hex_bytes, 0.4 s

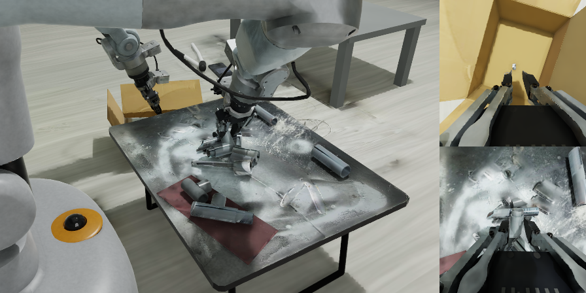R 14 530 869, -21 86 46, 91 0 42, 27. L -205 685 1265, 25 95 21, 49 7 -87, 21. Camera 823, 0 54 84, 100 0 0

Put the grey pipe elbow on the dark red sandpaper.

8B27F96AB8087F2808E4F90692D5117CA70086CC26
